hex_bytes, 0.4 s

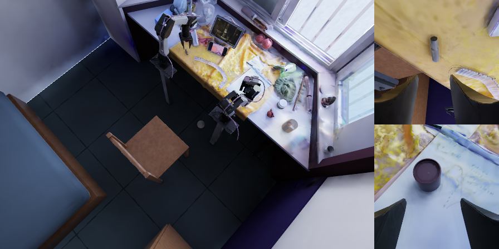R 465 1577 790, 20 37 91, 98 2 -22, 80. L -5 1587 1135, -1 99 -16, 98 5 21, 45. Camera 1650, 0 96 29, 100 0 0

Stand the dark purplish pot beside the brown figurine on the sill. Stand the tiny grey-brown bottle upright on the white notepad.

7F97FB7FD8098068041317F27F080280C7EE7F87C7
